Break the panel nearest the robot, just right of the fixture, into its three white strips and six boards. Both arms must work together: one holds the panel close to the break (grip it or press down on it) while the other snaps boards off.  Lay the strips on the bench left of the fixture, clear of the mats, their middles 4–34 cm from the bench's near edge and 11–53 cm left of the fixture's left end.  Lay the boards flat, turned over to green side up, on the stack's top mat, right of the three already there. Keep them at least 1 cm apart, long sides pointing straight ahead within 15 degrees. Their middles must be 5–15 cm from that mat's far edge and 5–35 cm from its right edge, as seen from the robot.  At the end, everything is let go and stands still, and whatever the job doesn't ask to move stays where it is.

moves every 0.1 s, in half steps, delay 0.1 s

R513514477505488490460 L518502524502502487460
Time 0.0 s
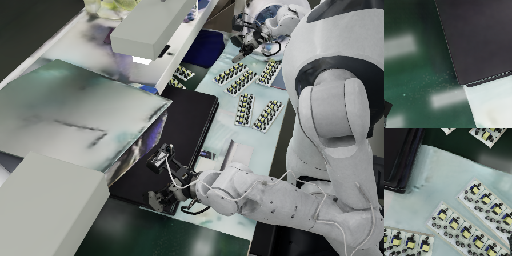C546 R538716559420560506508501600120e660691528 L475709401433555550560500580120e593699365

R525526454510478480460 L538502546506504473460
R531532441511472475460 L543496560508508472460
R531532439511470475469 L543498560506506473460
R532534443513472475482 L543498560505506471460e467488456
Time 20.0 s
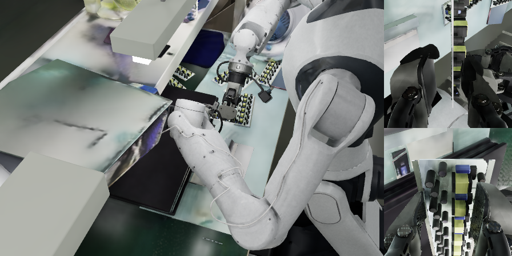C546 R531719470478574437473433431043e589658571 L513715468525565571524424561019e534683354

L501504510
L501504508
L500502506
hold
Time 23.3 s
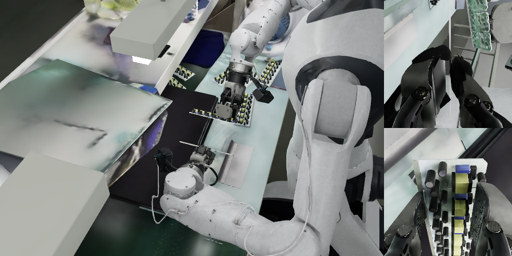C546 R531718469477574436430442458043e590662571 L511722441531532589513405529001e552681340

R499500503490528476490e498496501 L500522456492500501500e498466475
R497500505489542466490 L502526441490500503500e499458471
R497502505488548462490 L502536428489500504500
R501502502492528475490 L502522455492500501500
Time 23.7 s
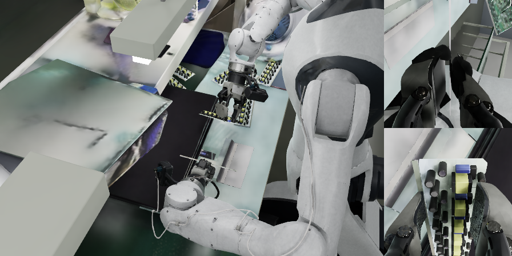C546 R530718469476574437410458485043e590662570 L511727431531537587516407534001e553675335

R502502499492528475490 L500520456492498501500
R498500501486542465490 L502524441490500503500
R501500502485546461490 L500532429489500504500
R499502503492528475490 L500522454492500502500
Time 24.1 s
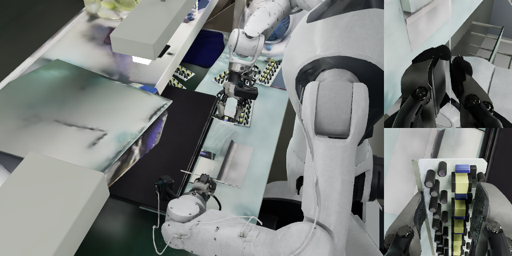C546 R530717468476574436403481514043e591664570 L511732420530543585517410539001e554670331

R499502503492528475490 L502522453492500501500e494470487
R497502503488542464490e509522495 L502526441490500503500e495464485
R499502503487546460490e511526494 L502534428488500502500
R499500498490530476490 L502522455492500501500
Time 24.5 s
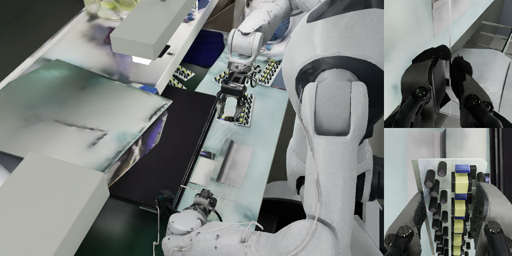C546 R529717469476574437411509545043e592666569 L512738408529549582520413545001e554664328

R500502500490528476490 L500520454492498502500
R502502499486542465490 L500526441490500503500
R500502500487548460490 L502534430488500502500
R502500499492528475490 L500520456494500502500
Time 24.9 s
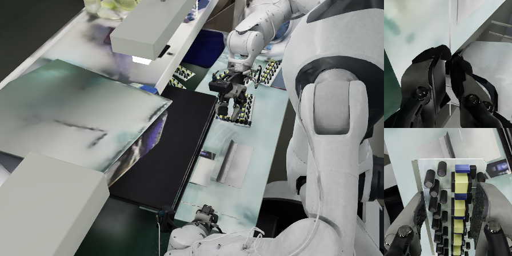C546 R528718469476575438432533566043e593669569 L512743397528554579521416550001e554662327

R502498499491526478490 L499528458494500502500
R500500500486542465490 L498540450492500502500e494504502
R500500500486544463490 L498544448492498501500e493506504
R498500501491528478490 L497530465
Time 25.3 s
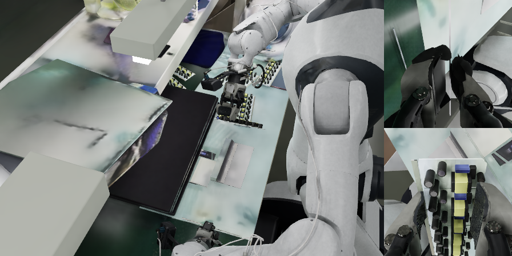C546 R528717469477575438461551577043e594672568 L512750388527558577522419554001e554663328

R498500501492522482490e512522492 L495528478
R500500500491524480490e511524490 L497532484
R499502498492522482490 L496532487498500501500
R499502498493518485490 L494524489
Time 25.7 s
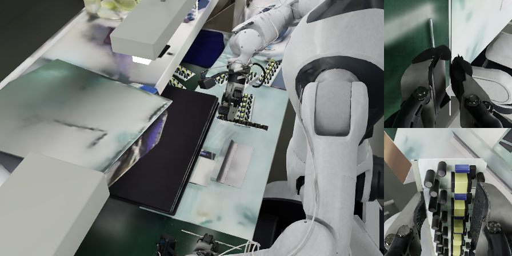C546 R528718470476575438481559578043e596675566 L512756384527559576522419555001e554666329

R497500499494516487490 L495518491
R498500501497512490490 L498516492e489502504
R498500501498510492490 L498514494e488498502
R500500500498508492490 L498512492
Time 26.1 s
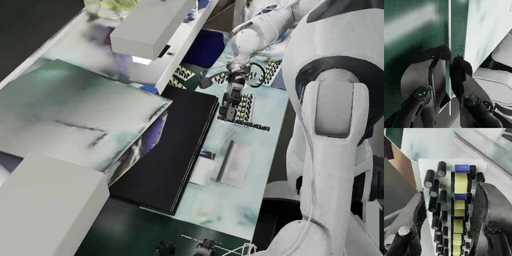C546 R528718470476575438492562578043e596676566 L511759382527559576522419555001e553669331

R500500500496508495490 L496510493
R498500501496508495490 L496510495
R500500500498508492490 L498510494
R498500501499504496490 L497506499
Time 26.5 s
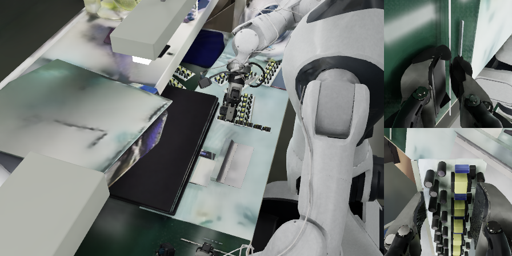C546 R528718470476575438499564577043e597678565 L511761381527559576522419555001e552670332

R498500501491524480490
R498502501486546463490 Le492488496
R499502498490528476490 Le494488496
R501500497496506495490 L499500496
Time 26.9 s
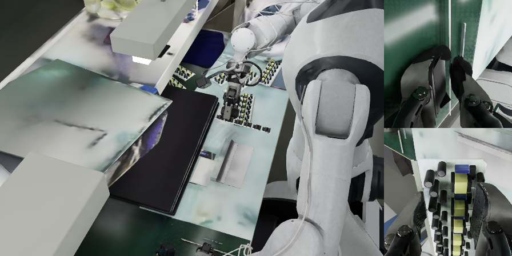C546 R528718470477575438526566570043e598681563 L511762381527559576522419555001e551670332

hold
hold
hold
hold
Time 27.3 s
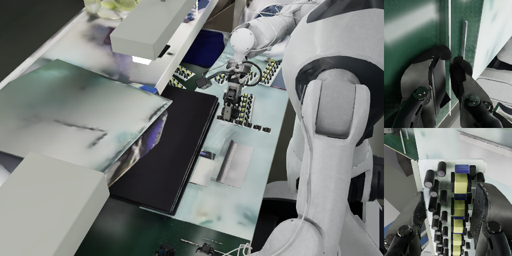C546 R528718470477575438526566570043e599682563 L511762381527559576523419555001e551669332

hold
hold
R483510506 L499498498498500501520
R466520511 L499498498498500501520
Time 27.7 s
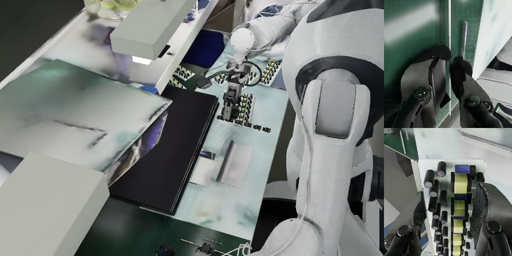C546 R527718470476575438526566570043e599682563 L510762381527559576523420555003e551669332

R463522514 L501470491500500500514
R466520513 L499446484498498501505
R474516511 L497444484
R473516509 L507452515
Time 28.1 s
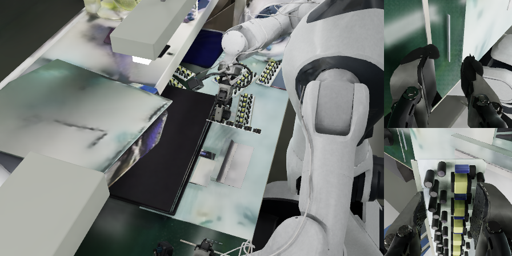C546 R520723474476575438526566570043e595682562 L509753379526560576523420555020e550660328

R471518509 L513452540
R471518509e479490499 L516450548
R485510505e484488503 L517462553
R494502502 L518472561497504499500
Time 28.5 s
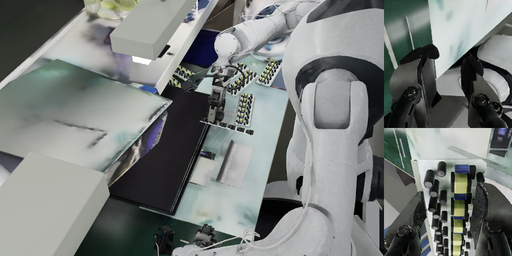C546 R515725475476575438526567570042e593681561 L511745387525560576523420556020e549651325

L517474566
L515472567
L515472567499502503500
L515474565
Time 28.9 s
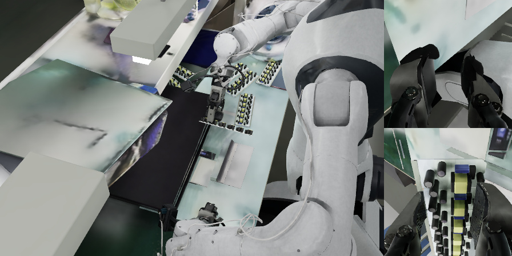C546 R515725475476575438526566570042e592681562 L513739402526561574523421557020e548646325

L517474566
L514472567
Re494488506 L512472570
Re494486506 L510472570501502502500
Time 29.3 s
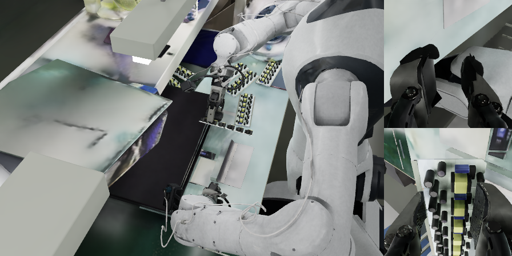C546 R515725474477574437526567570042e592680562 L516734414526562574524422558020e548647325

R499502504 L511470572
L510468570501502504500
L512470570
L513470572e504554513
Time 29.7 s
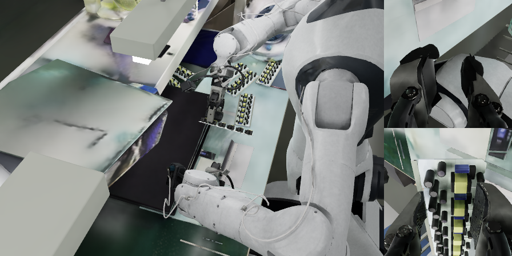C546 R515725475476575438526566570042e591679562 L518730426526563573525423558020e548653326

L514470569501502502500e504558518
L510468570
L511468572
Re496488506 L514470569501502502500
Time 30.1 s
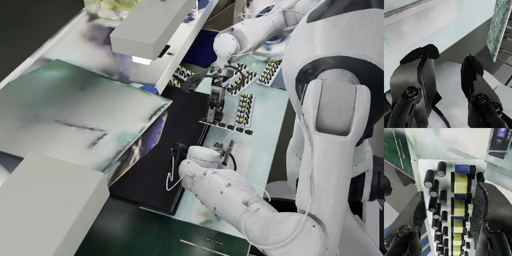C546 R515726475476575438526566570042e591679563 L520725439526564572525423559020e548663330

Re494486506 L515476571
L515480573
L515484567
L510488543
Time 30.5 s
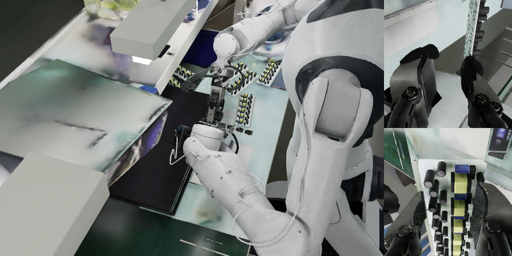C546 R515726475476575438526566570042e591678563 L523721455526564572526424559020e544674338

L511500532
L510512530498500501500
L509512529
L507510523
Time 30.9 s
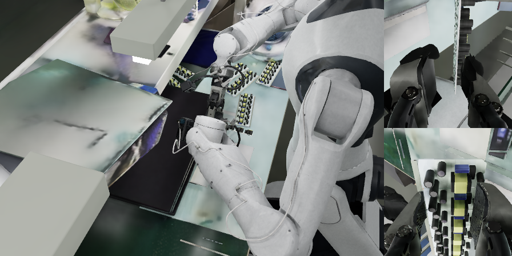C546 R515726475476575438526566570042e590677563 L525722461526565572527424559020e542679343

L506508519
Re494486506 L506506517
Re494486506 L502504514e504516513
L502506512
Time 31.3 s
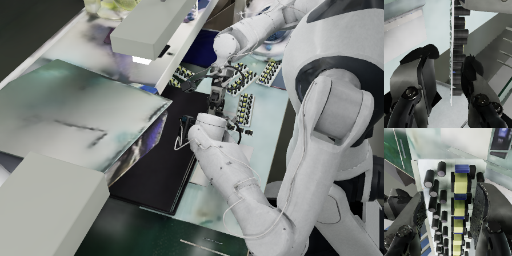C546 R515725475476575438526567570042e590676564 L526723463526565572527424559020e542682345

L504504511
L505506509
L505506509
L502502506
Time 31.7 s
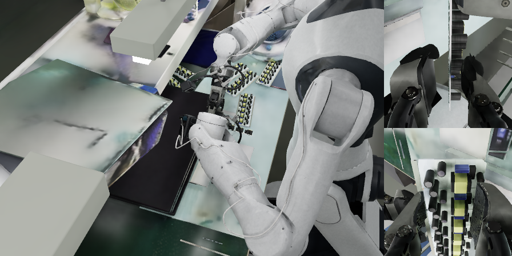C546 R515726475477575438526566570042e590676564 L527725466526565572527424559020e542684347

hold
hold
hold
L499500503500500500480
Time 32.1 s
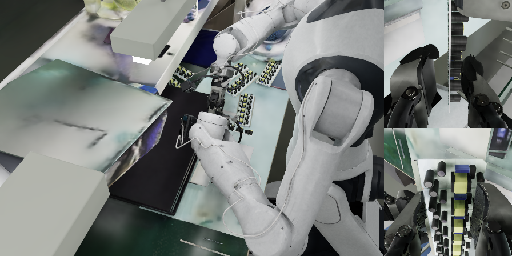C546 R515726475476575438526566570042e590676564 L527725466526565572526424559020e542684348

L499500503500500500480
L500500500500500500492
hold
hold
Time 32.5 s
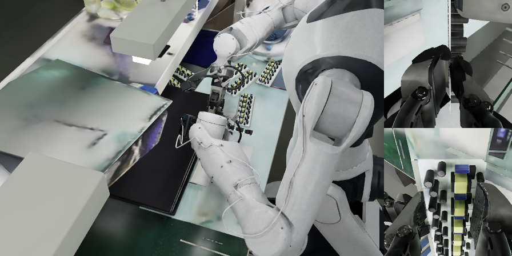C546 R515726475476575438526566570042e590675564 L527725466526565572526424559001e543684348

hold
L502500499515500495500
L500500500530500490500
L502500499537500484500
L502500499537500484500
L502502499535500484500
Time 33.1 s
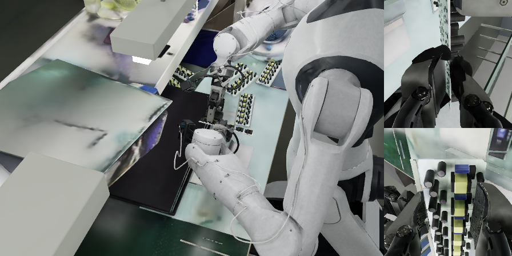C546 R515725475476575438526566570042e590675564 L526724466531543585520410538001e548685346

L503502501537500484500
L493500473523500488500
L486500444510500492500
L476504428506498498500e519480473
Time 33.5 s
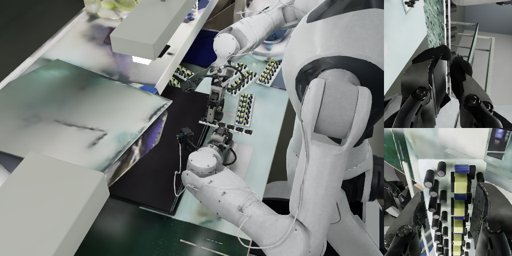C546 R515726475476575438526566570042e590675564 L526723461534524591513403520001e553686345

L484506452e516492484
L487514454496498499500
L488518439492500501500
L485524427490498503500
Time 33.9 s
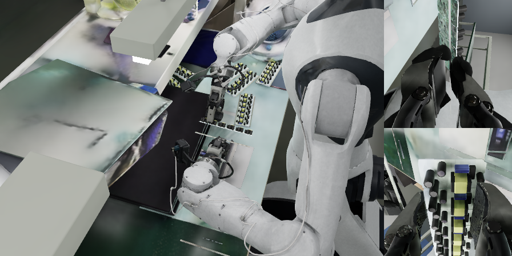C546 R515726475476575438526566570042e590675564 L523724452534524591512403521001e555683341

L491516454494498502500
L491518453492500501500
L490520438490500501500
L485524427489498504500
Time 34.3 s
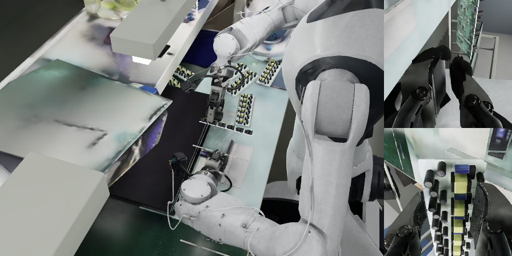C546 R515726475476575438526566570042e590675564 L520728439533530590514405526001e555677336

L493516454492500502500
L493518454492500501500
L490520438490500503500
L485526427487498504500
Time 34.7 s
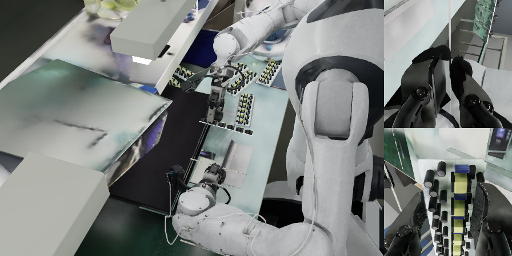C546 R515726475476575438526566570042e590675564 L519731428532535588516407532001e555672332

L491516453492498501500
L493516454492500501500
L490520438490500503500
L487524427489498504500
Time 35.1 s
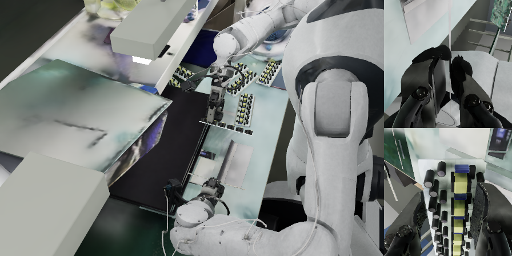C546 R515726475476575438526566570042e590675564 L517734419531540586518409537001e555668330

L493516452492498501500
L493516452492500501500
L490520438490500503500
L487524427489498504500
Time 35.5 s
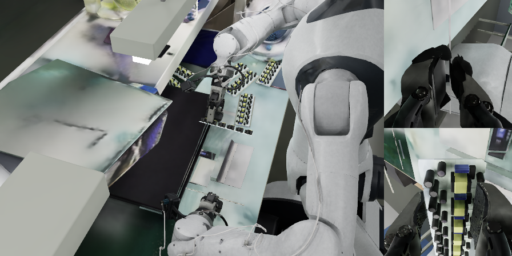C546 R515726475476575438526566570042e590675564 L515738408530546584519411542001e555664328

L493516452492500501500
L491516454492500501500
L487520441490498503500
L485524427489498504500
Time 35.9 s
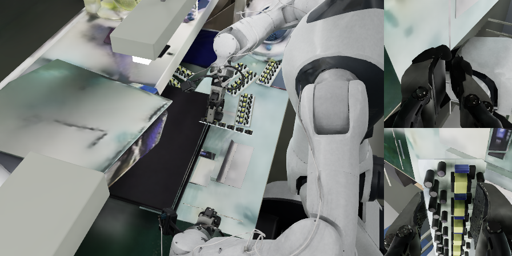C546 R515726475476575438526566570042e590675564 L513742397529551581521414547001e555661327

L493516452492500502500
L492524456494500502500e490496501
L491536446492500502500e489506506
L489540440490498501500
